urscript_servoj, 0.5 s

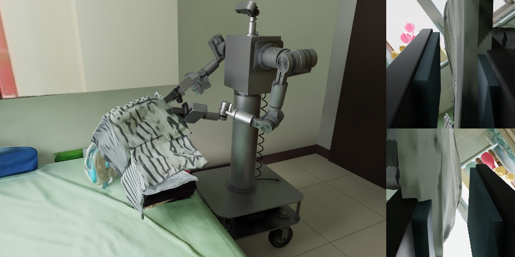R joints 149 -108 3 74 -7 -65 114, 506 83 570, 83 44 -36, -18 80 58, 12. L joints -83 -108 150 -87 -64 -60 131, 478 111 523, 97 5 24, 19 -77 -61, 11. Camera 855 1408 923, -33 -88 -34, -94 35 0
servoj([2.5953, -1.8878, 0.0589, 1.2863, -0.1295, -1.1389, 1.9819]) # right
rq_move(218) # right
servoj([-1.4503, -1.8898, 2.6156, -1.5118, -1.1104, -1.0469, 2.2806]) # left
rq_move(220) # left

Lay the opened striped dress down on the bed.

servoj([2.6135, -1.8962, 0.0710, 1.2721, -0.0771, -1.1478, 1.9577]) # right
rq_move(255) # right
servoj([-1.4694, -1.8805, 2.6340, -1.5172, -1.1675, -1.0595, 2.2899]) # left
rq_move(255) # left
